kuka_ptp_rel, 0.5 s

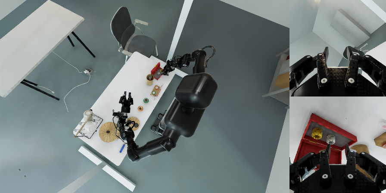R joints 50 -63 -19 73 -95 -9 17, 326 -415 75, 49 27 -83, -47 88 2, 38. L joints -40 35 -31 -78 -12 -42 -4, 434 68 377, 43 -88 20, -47 -41 -78, 48. Camera 147 261 1297, 16 -25 -95, -85 -53 0

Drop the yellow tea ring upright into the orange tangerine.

R: PTP_REL {A1 -2.97, A2 1.38, A3 0.69, A4 -8.07, A5 3.21, A6 -2.73, A7 4.75}
R: GRIP(37.8)
L: PTP_REL {A1 1.11, A2 -0.51, A3 -1.97, A4 -0.14, A5 0.29, A6 0.36, A7 1.48}
L: GRIP(48.4)
